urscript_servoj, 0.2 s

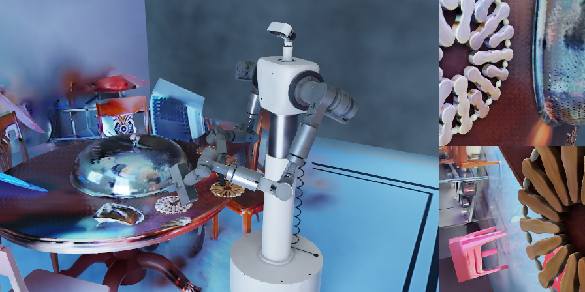R joints 99 -82 -109 -100 61 67 33, 317 -10 61, 26 84 -47, -13 -45 -88, 93. L joints -117 -83 122 -87 -57 66 -45, 598 116 92, 21 -78 -59, 15 -57 81, 94. Camera 948 1676 882, -32 -88 -34, -94 34 0
servoj([1.7206, -1.4271, -1.8957, -1.7421, 1.0594, 1.1621, 0.5813]) # right
rq_move(1) # right
servoj([-2.0437, -1.4450, 2.1238, -1.5178, -0.9945, 1.1591, -0.7779]) # left
rq_move(0) # left

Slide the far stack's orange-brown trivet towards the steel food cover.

servoj([1.7221, -1.4261, -1.8854, -1.7765, 1.0568, 1.1761, 0.6017]) # right
rq_move(0) # right
